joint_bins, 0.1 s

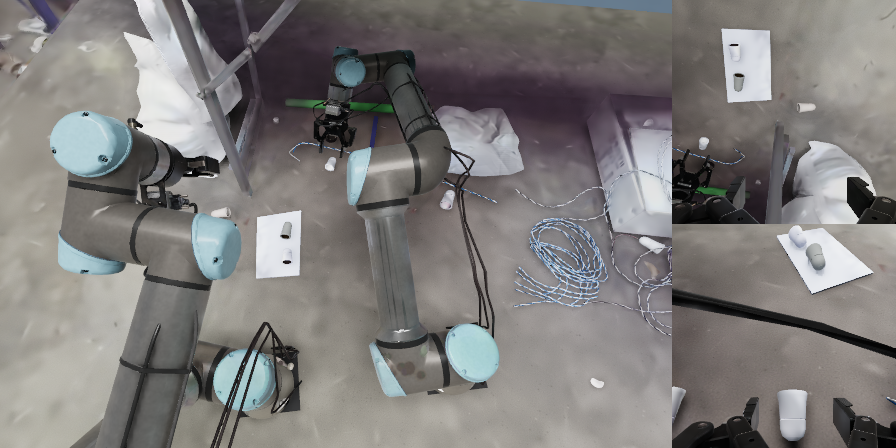R joints 93 -29 36 -63 -75 21, 690 -5 59, -54 23 -81, 39 92 0, 67. L joints 72 -127 111 -103 -81 -14, 374 304 428, 50 1 -87, 1 100 1, 88. Camera -86 40 1007, 47 -3 -88, -11 -99 -2

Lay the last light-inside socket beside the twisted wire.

128 123 131 123 126 130 192 128 128 128 128 128 128 255
